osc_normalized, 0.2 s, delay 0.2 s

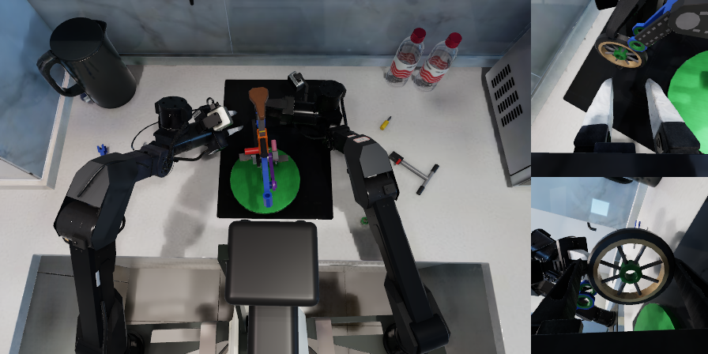R 548 -17 98, 12 99 2, 26 -1 -97, 79. L 497 51 142, 51 -72 -46, -86 -39 -33, 27. Camera 74 -20 929, 32 0 -95, -4 -100 -1

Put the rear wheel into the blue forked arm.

[0.000, -0.002, 0.001, 0.000, 0.000, 0.000, 0.25, 0.000, 0.000, 0.000, 0.000, 0.000, 0.000, 0.46]
